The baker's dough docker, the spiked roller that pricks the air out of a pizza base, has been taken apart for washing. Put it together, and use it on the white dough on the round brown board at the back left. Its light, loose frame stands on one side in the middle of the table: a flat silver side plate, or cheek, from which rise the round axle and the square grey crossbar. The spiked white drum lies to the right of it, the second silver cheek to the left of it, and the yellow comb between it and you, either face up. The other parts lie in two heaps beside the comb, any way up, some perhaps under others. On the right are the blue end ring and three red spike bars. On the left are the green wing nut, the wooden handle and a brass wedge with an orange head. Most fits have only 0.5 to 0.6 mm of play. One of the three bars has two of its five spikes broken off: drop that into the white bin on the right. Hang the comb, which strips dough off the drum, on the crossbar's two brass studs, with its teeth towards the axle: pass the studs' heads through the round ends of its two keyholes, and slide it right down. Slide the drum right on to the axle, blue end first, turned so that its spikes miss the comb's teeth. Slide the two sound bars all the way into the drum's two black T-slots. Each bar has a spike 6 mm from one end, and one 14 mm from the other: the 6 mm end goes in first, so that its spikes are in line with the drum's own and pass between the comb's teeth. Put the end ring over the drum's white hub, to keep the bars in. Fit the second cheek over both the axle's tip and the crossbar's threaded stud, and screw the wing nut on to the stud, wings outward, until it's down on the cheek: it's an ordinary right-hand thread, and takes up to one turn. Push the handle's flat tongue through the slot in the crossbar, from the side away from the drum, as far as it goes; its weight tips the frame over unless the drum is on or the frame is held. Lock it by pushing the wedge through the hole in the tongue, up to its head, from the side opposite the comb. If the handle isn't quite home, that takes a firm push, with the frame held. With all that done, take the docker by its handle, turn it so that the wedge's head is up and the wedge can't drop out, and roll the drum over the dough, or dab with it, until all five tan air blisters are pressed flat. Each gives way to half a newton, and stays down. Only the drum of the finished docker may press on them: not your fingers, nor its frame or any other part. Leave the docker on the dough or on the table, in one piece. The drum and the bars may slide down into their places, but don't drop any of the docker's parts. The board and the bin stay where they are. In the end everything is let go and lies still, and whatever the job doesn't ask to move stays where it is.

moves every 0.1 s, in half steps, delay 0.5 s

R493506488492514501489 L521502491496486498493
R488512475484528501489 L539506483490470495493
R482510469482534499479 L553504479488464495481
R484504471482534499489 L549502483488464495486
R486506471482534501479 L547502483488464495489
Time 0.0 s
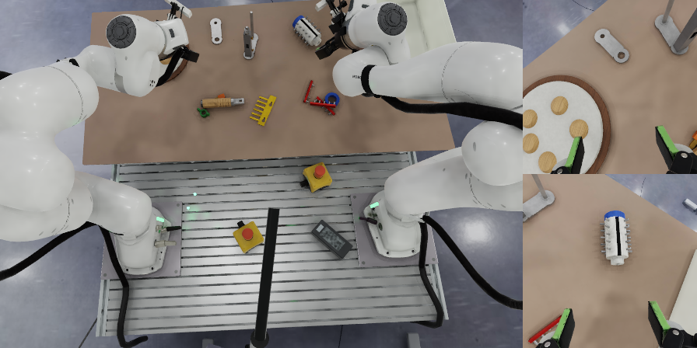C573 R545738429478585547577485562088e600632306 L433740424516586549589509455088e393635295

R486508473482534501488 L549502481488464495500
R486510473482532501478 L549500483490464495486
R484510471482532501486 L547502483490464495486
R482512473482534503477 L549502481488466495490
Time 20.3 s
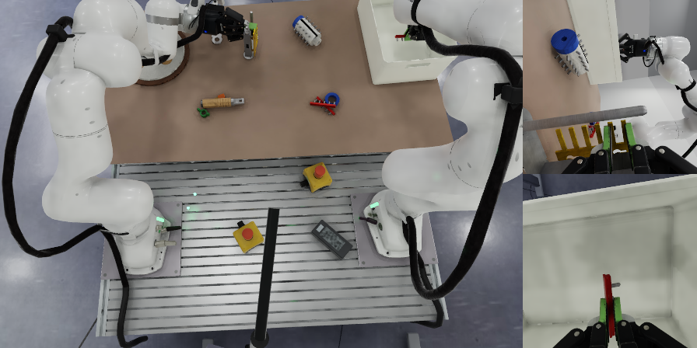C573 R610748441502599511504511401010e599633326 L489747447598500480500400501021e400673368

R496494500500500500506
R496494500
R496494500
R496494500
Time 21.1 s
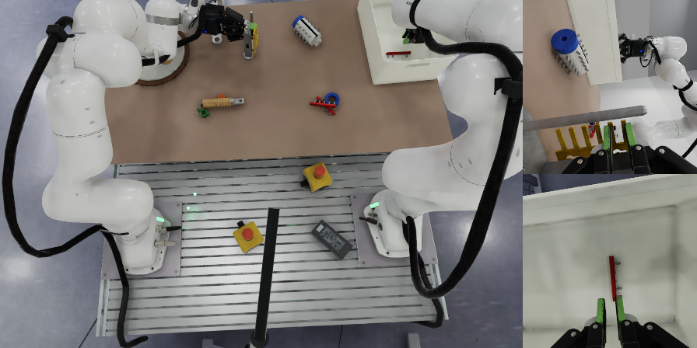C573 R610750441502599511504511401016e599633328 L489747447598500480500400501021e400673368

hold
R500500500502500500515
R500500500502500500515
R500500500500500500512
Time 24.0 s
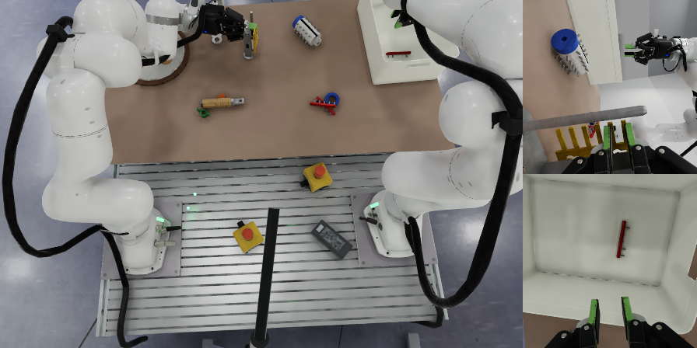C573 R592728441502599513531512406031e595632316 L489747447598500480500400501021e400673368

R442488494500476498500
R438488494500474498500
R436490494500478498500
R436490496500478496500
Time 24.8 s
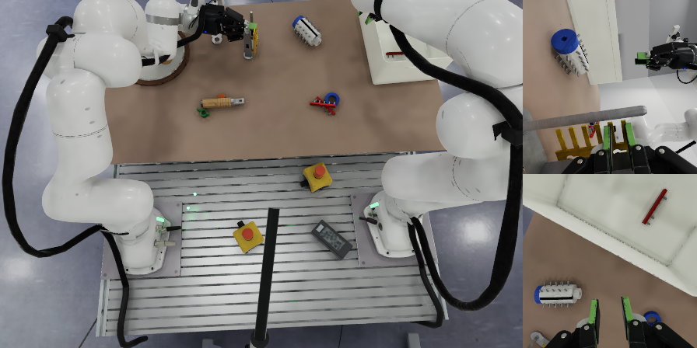C573 R565722439500599515564511424031e593632315 L489747447598500480500400501021e400673368

R438494496500476496500
R440494496500476496500
R438494498500474496500
R440494496500478498500
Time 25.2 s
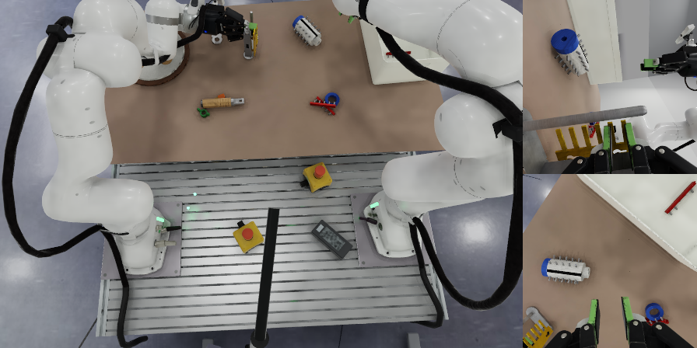C573 R553720439500599516577510437031e592632317 L489747447598500480500400501021e400673368

R442496498500476498500
R440498498500472496500
R438498496500476496500
R440498496500478496500
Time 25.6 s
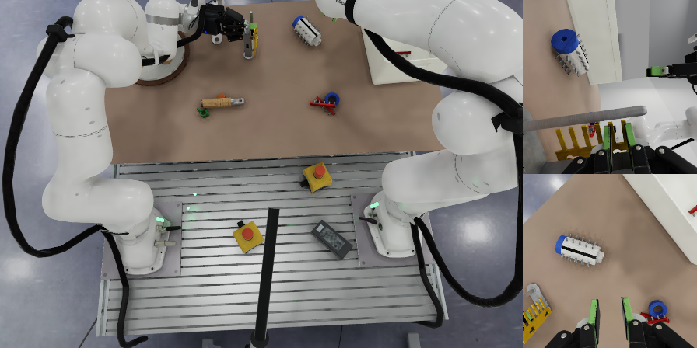C573 R539719438499599517588509454031e591633321 L489747447598500480500400501021e400673368

R442498500500476498500
R438500498500476498500
R438502498500476496500
R438500498500476496500
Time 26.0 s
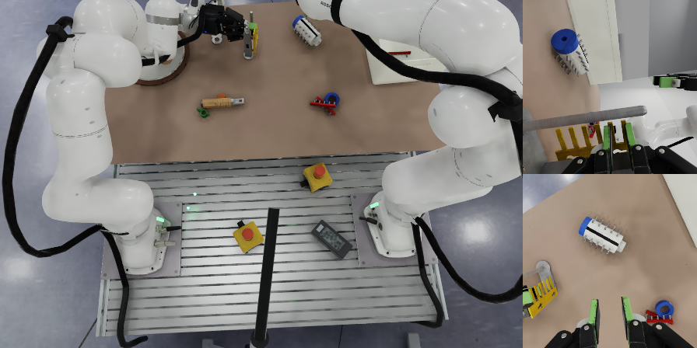C573 R526719438498599517595507471031e589633325 L489747447598500480500400501021e400673368

R434502496500478496500
R438504500500476496500
R436504500500474496500
R438504498500476498500
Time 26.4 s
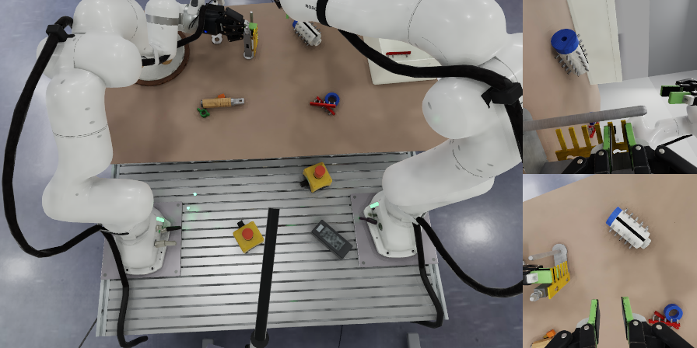C573 R514719438497598517599505488031e587635331 L489747447598500480500400501021e400673368

R440508500500476496500
R446510500500478496500
R448510501500482496500
R466506502500486498500
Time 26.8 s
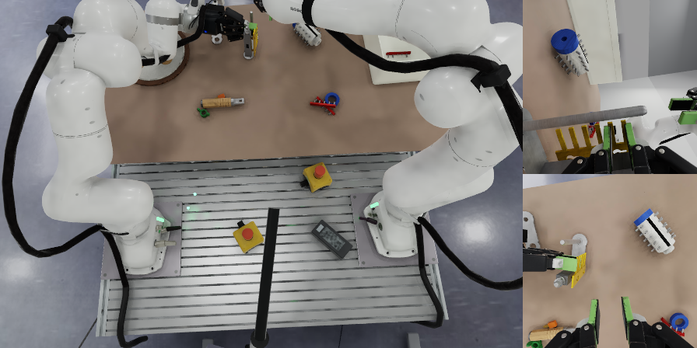C573 R500720437496598517600503507031e584638338 L489747447598500480500400501021e400673368

R480508501500490498500
R484516501500492498500
R486518501
R488514501500496500500
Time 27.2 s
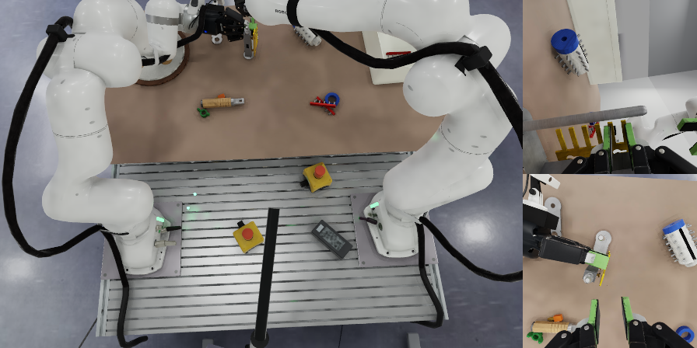C573 R488722437495599516597501523031e580641345 L489747447598500480500400501021e400673368

R492508501
R490510499500496500500
R488510501
R490512501502496500500
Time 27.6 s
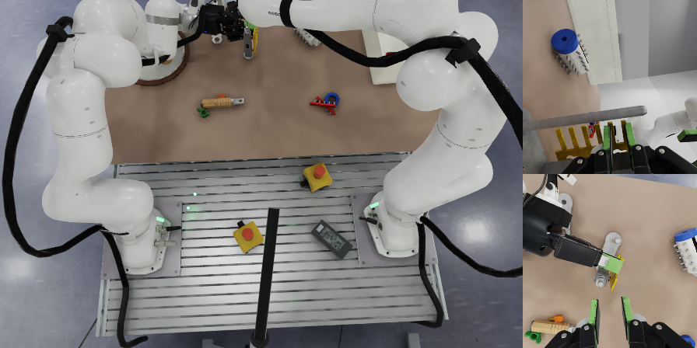C573 R484725438495599516596500529031e578644348 L489747447598500480500400501021e400673368

R494506502
hold
hold
hold
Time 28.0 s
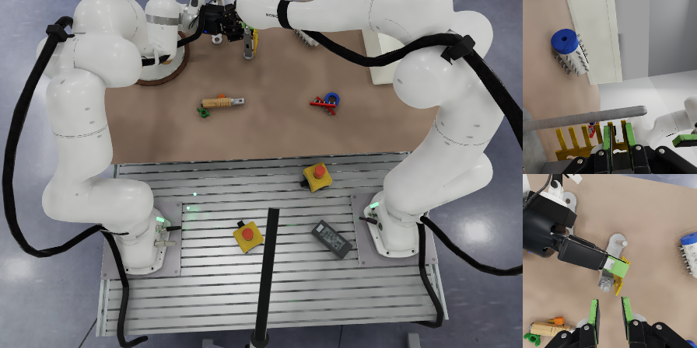C573 R483728438495599516595500531031e577645350 L489747447598500480500400501021e400673368

hold
R498512502500498498500
R498524506
R497530508500496500500
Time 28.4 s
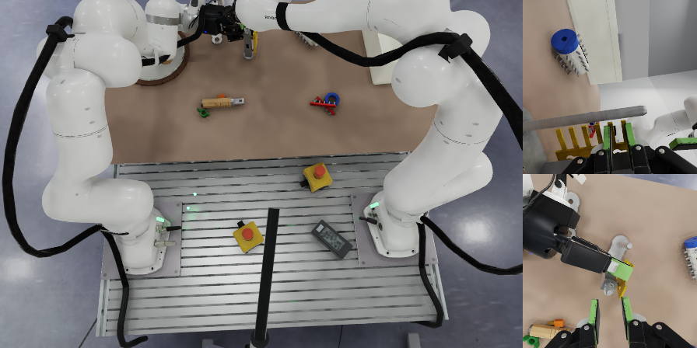C573 R482729438494598517595500532031e576646351 L489747447598500480500400501021e400673368

R497522508
R500514504
R500514502
R498516504
R498518502
R498512502
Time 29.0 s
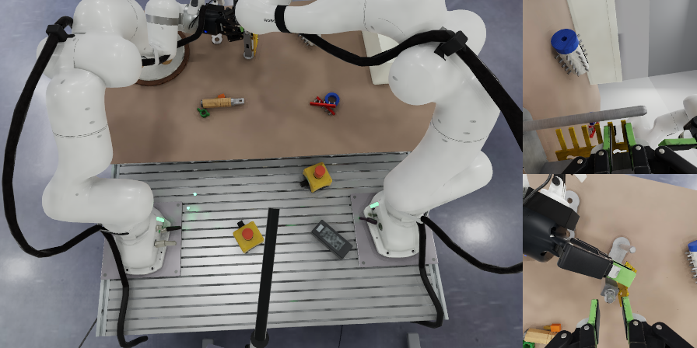C573 R482733440494598517594500534031e576647352 L489747447598500480500400501021e400673368

R500506500
hold
R500502500500500500470
R500502500500500500470
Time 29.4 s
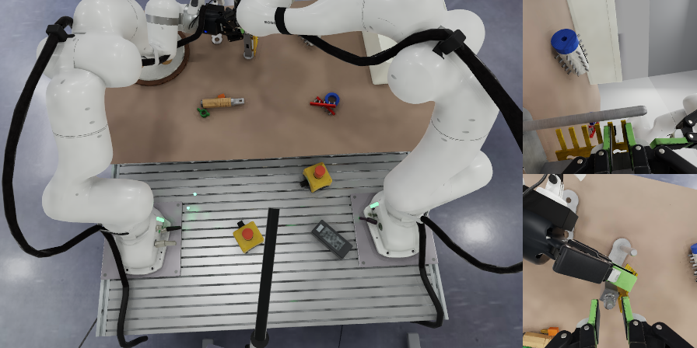C573 R481736440494598516594500534031e576647353 L489747447598500480500400501021e400673368

R500502500500500500473
R498500500500500500482
R498500500500500500485
R498500500500500500485
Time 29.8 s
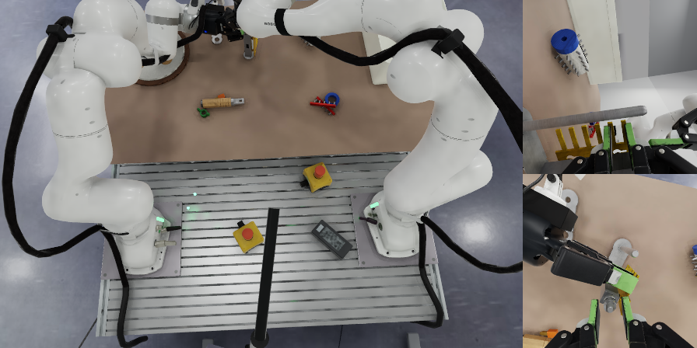C573 R481737440494598517594500534028e576647354 L489747447598500480500400501021e400673368

R500500500500500500485
hold
hold
hold
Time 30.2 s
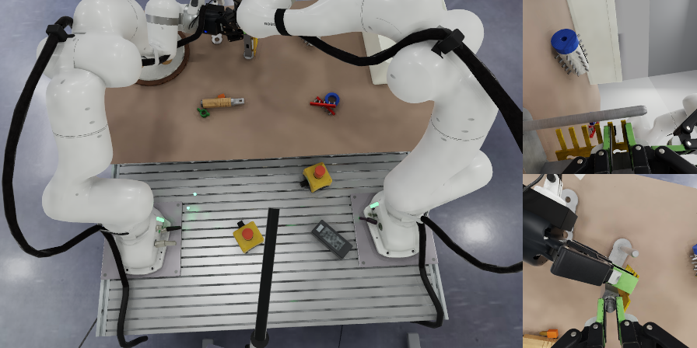C573 R481737440494598517594500534016e576647354 L489747447598500480500400501021e400673368

hold
hold
hold
R500502500
R500504500
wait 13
L498500502
hold
L498498502
L498498500
L496498502
L496498502500498500490
L496498500
hold
L498498500
L496498502
L496500502
L496500502
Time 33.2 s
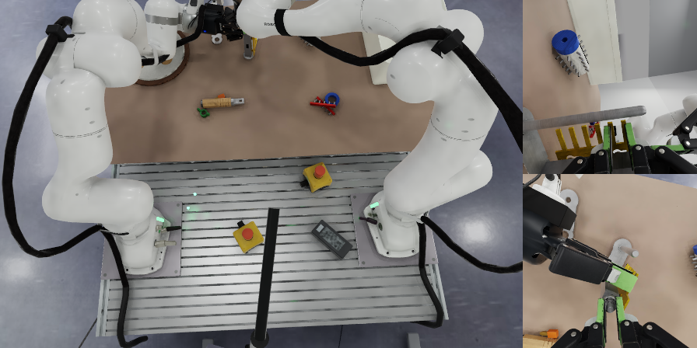C573 R481737440494598517594500534016e576647354 L489747447598500481500400501021e400673368

hold
L498502500
L496500498
L496500498
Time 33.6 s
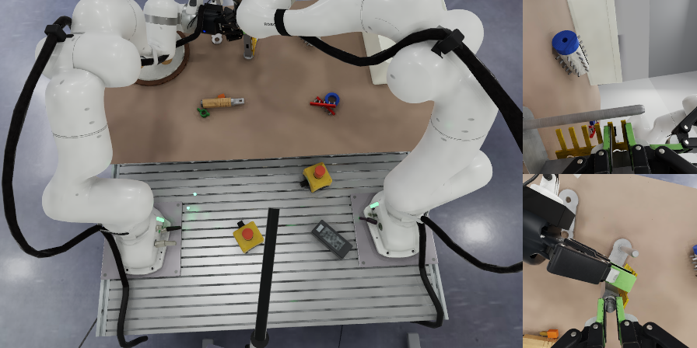C573 R481737440494598517594500534016e576647354 L488747447598500481500400501021e400672368

L496498500
hold
hold
hold
L498500500
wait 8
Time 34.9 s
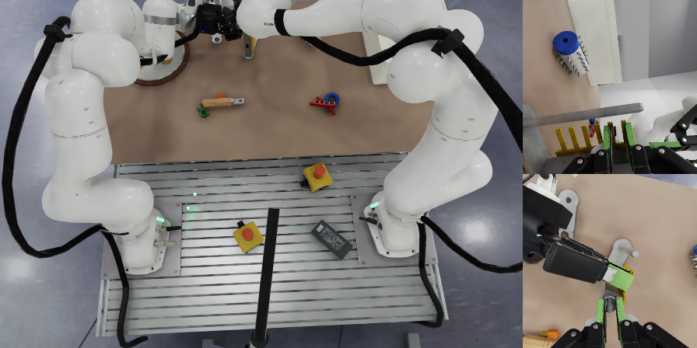C573 R481737440494598517594500534016e576647354 L487746447598500481500400501021e399672368

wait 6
L498500500
hold
L496500500
L496500500
hold
hold
hold
hold
L500504500
L500508500
L500510502
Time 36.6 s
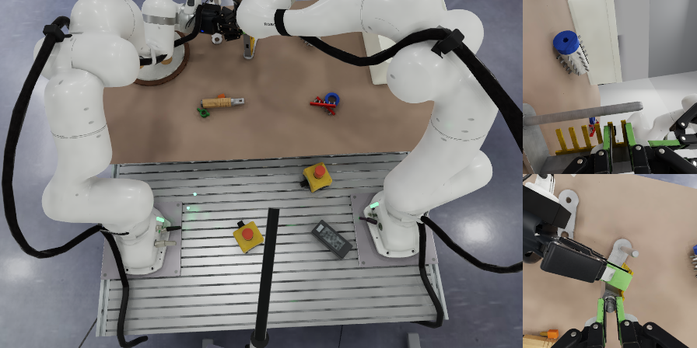C573 R481737440494598517594500534016e576647354 L487746447598500481500400501021e399672368

L500512502
L500512502
L500516500
L500514500
L500506500
R502504500498500500515
R502504500498500500515
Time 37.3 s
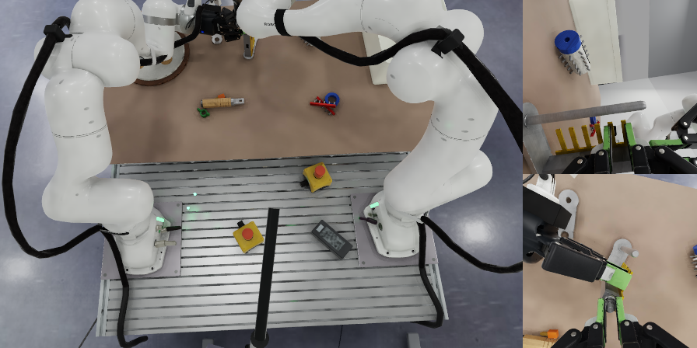C573 R481737440494598517594500534016e576647354 L487747447598500481500400501021e399673369

R502504500498500500515
R498496500500500500508
R500490498
R502496496
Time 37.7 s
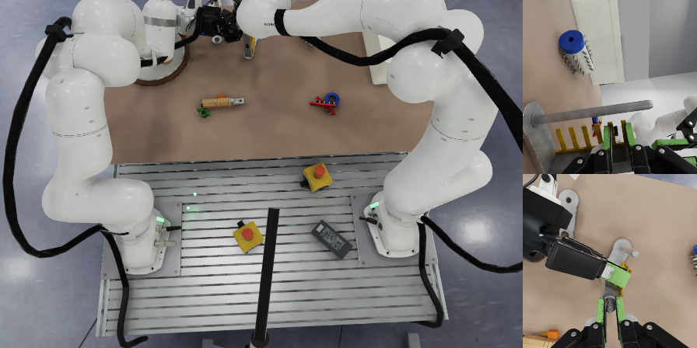C573 R481737440494598517594500534016e575648354 L487749447598500481500400501021e399674369

hold
hold
hold
hold
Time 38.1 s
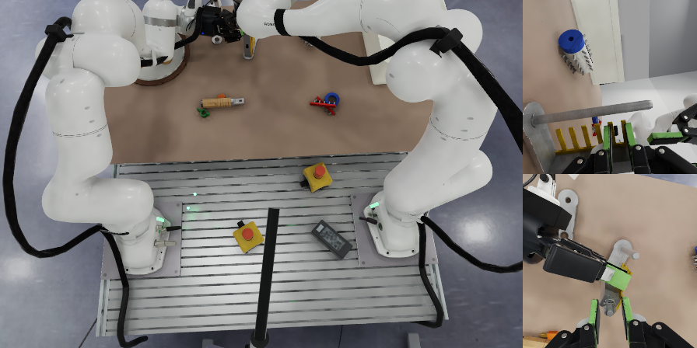C573 R481737440494599516594500534031e575648354 L487749447598500481500400501021e399674369

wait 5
R510472501500496500505
R520444501500494500505
R526430500498494500500
R542456499498490502500 L500500500500500500514
R558482502498486502500 L500500500500500500510
R574488503500486504500 L500500500500500500510
R540488497500492502500
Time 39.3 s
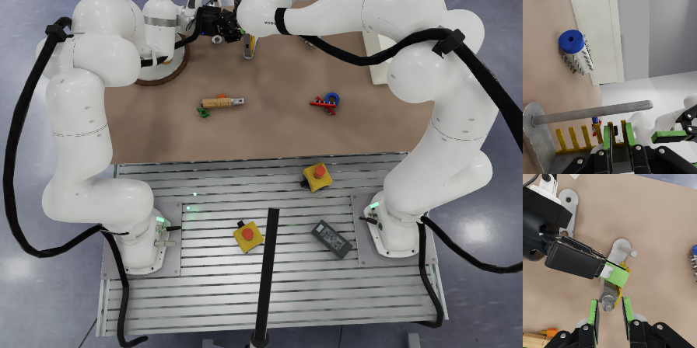C573 R484730440494598516593500536036e578645351 L487749447598500481500400501021e399674369

R538494496500492502511 L476500504
R552502501500490502511 L449500509504500502500
R578498507502488504508 L429498511
R546496501502492504500 L456496505
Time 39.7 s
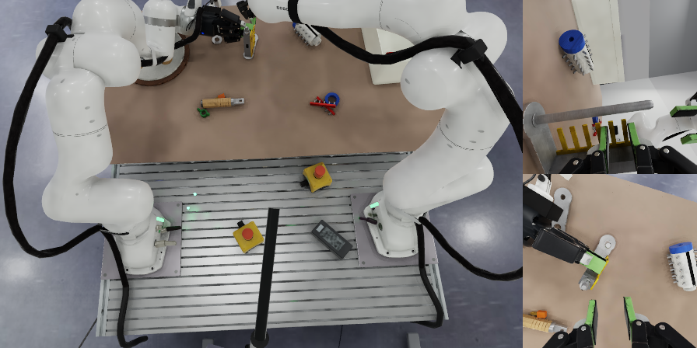C573 R495725441492599515590501543036e582641346 L487749447598500481500400501031e399674369

R536504496502494504500 L482496499510502505500
R552510501504492504500 L492498497517502509500
R578512505504492504500 L480494501519502513500
R546504501502494502500 L482494497512502507500
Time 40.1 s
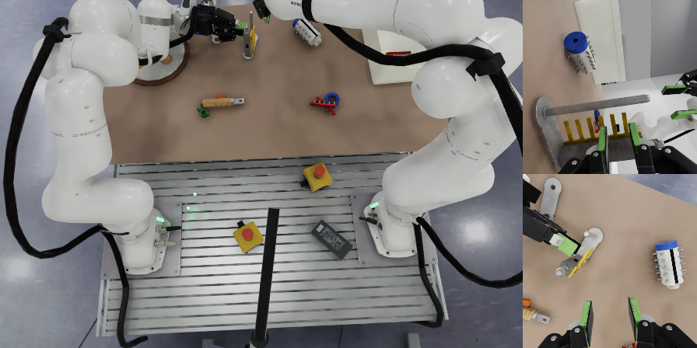C573 R506724441490598514587502549047e585638339 L478749449598501482501400499031e397674369

R534510500504494502500 L490498495514502507500
R548518505506494504500 L492498495519502509500
R574526505506494506500 L484494497521502513500
R544514503504494504500 L490492495513500509500
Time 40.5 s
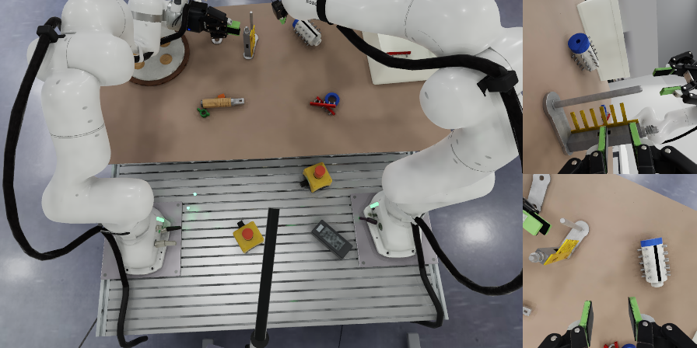C573 R518725441486598516585503553047e588635333 L474749450598508481506401489031e396672368

R532518502504496502500 L492500493514500507500
R540530505506496502500 L490502495519502509500
R562544508508496503500 L484492495523502514500
R536526506506496502500 L490492495513500509500
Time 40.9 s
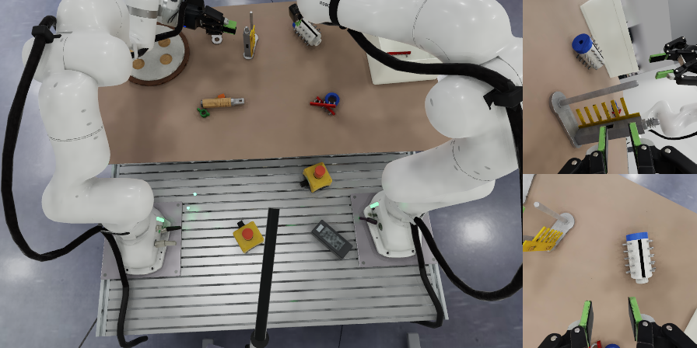C573 R528729442484597517582504556047e590634328 L472748450597517481513404477031e396668365

R518530503506496502500 L493498491511500509509
R520546507508496503500 L490500495517502509509
R535568510510498503500 L486490495523502514506
R517572515508498501500 L487488491523502514500
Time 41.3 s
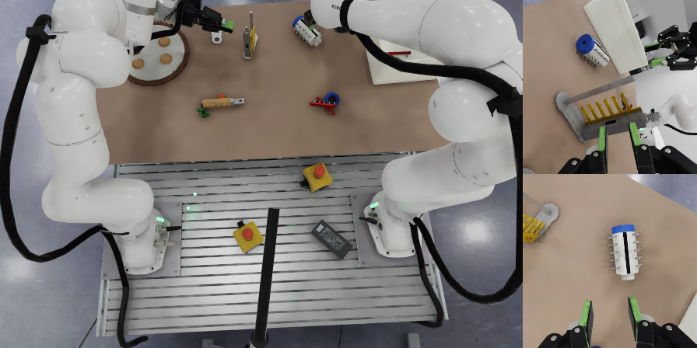C573 R539736443482596521581503559047e591633325 L469746450595527483519409464031e397663362

R497566518 L487496491525502516500
R491558517 L488496493523502514500
R495530514 L485490491525502514500
R497502508 L483490489529504516500
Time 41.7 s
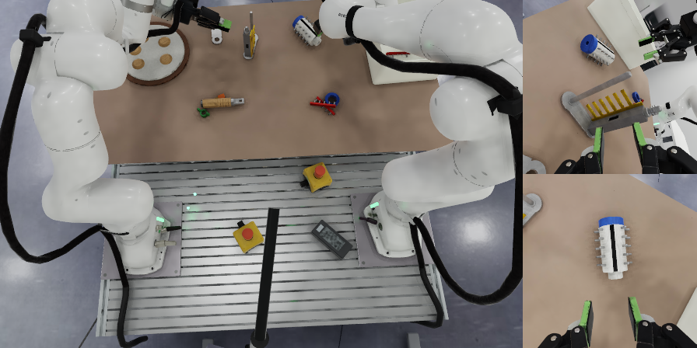C573 R543745443480595525580501560047e591634328 L467745450593535485524415453040e397659358

R498492504 L481488489533502520500
L485488489533502520500
L485488489533502520500
L483490489533504518500
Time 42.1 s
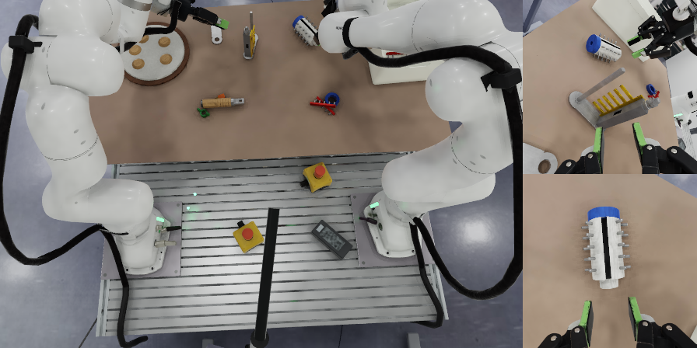C573 R543756446480594526579500561047e592635335 L465744449588546491531428438040e398653350

L483488491535504518500
L483490489535502520500
L485492489531502518500
L489492487525502516500
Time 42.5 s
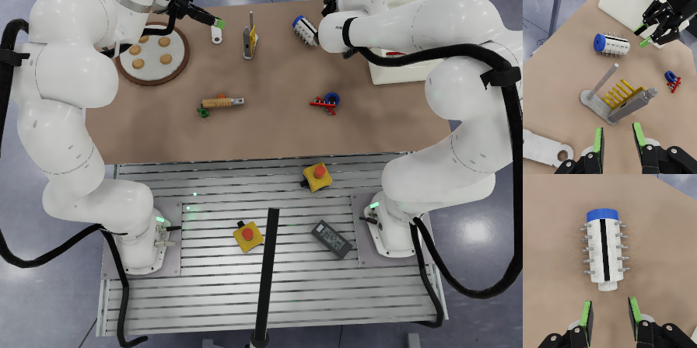C573 R543755446480594526579500561047e592635335 L461741448581559502538450423040e399646341

L489494491519502511500
L488494493519500511500
L488494493521502511500
L488492493521502511500
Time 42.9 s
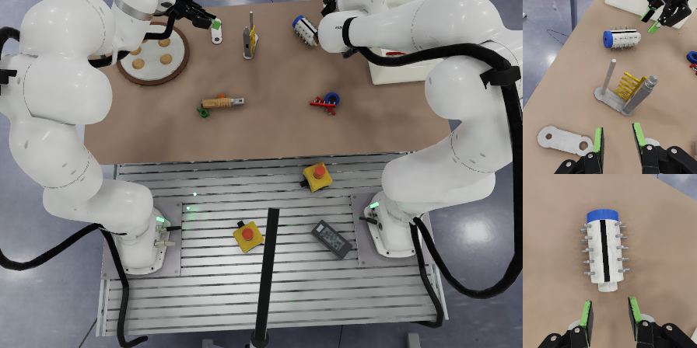C573 R543755446480594526579500561047e592635336 L458738447572568517542478412040e399641331

L494496494514500507500
L498500494
L500502496
hold
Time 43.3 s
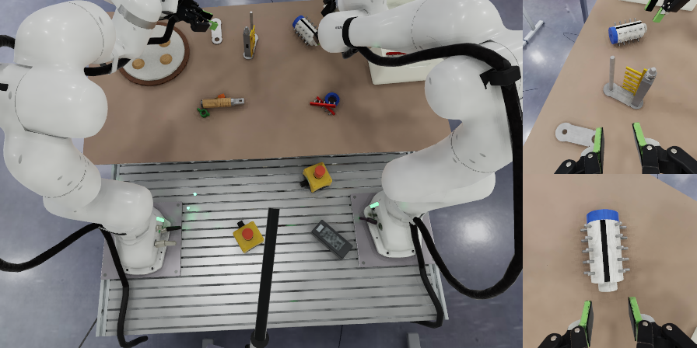C573 R543755446480594526579500561047e592635336 L456736446567570525542493409040e400639325

hold
R496518504
R494532506
R491536509
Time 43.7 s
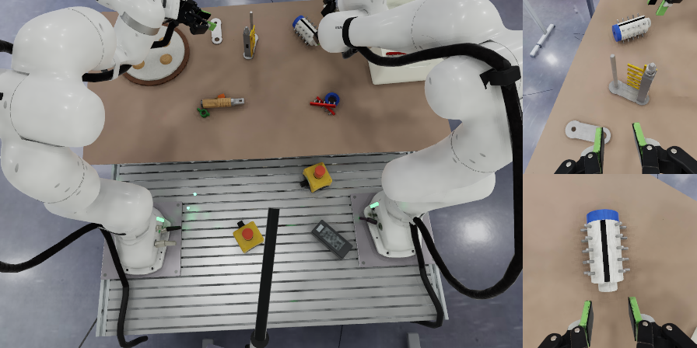C573 R543755446480594526579500561047e591636337 L455735446565571529542500409040e399638322

R495518508
R496508506
R496512504
R496518506
R498516506
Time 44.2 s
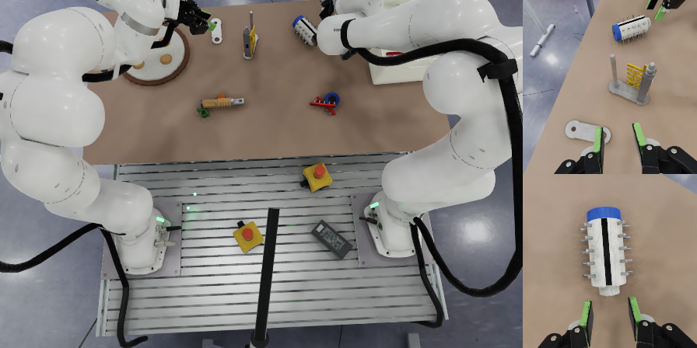C573 R542761447480595526579500561047e591637340 L455735446565570529542500409040e399638322

R498512506
R498506502
R498506504
R498508504
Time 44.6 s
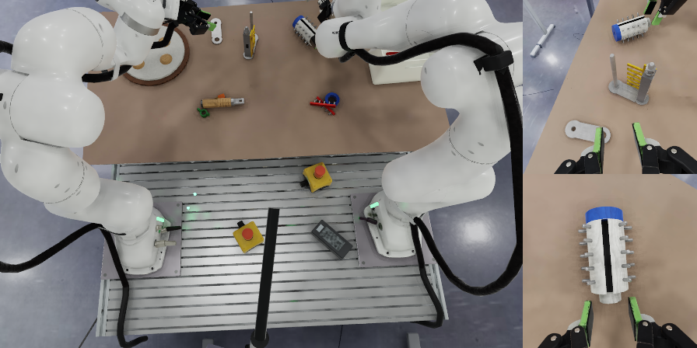C573 R541763448480595526579500561047e591638342 L455735446565570529542500409040e399638322

R498506504
R498504502
R500498500502500500460
R502498500502500500460
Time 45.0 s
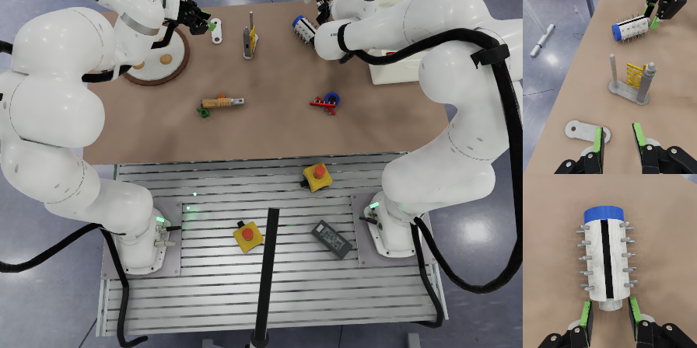C573 R541765448480595526579500561047e591639345 L455735446565570529542500409040e399638322

R502498500500500500460
R502498498500500500466
R500498498500500500472
R500498498500500500473
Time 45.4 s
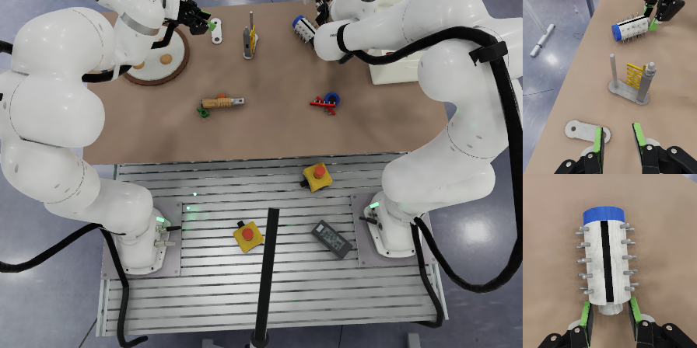C573 R540766449480594526579500561039e591639346 L455735446565570529542500409040e399638322

R500498500500500502472
hold
hold
hold
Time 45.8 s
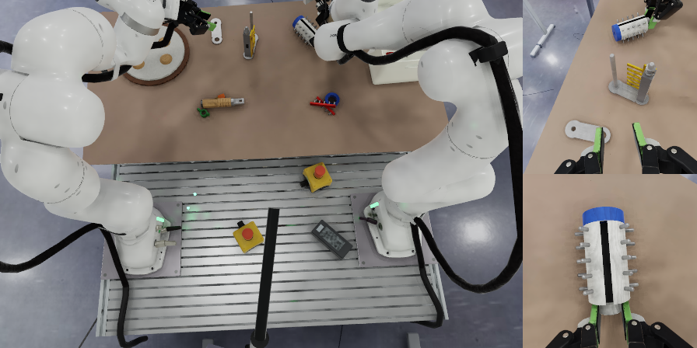C573 R541766449480594526579500561029e591639346 L455735446565570529542500409040e399638322

hold
hold
hold
hold
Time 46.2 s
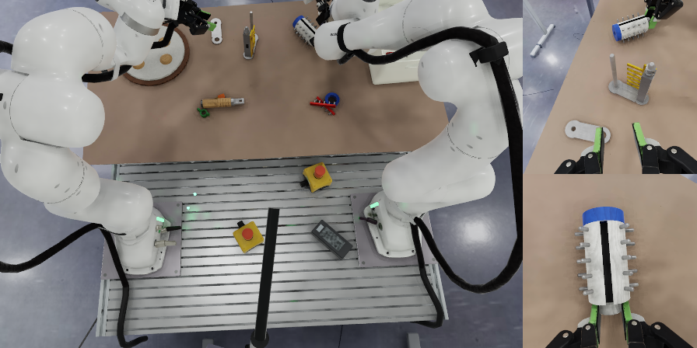C573 R541766449480594526579500561029e591639345 L455735446565570529542500409040e399638322

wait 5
R500472498502498496490
R500444496502496494490
R501438484503486482490
R502456476504476474490
R501476478506476472490
R503476482508476474490
R503472482508478472490
R497472482508478472490
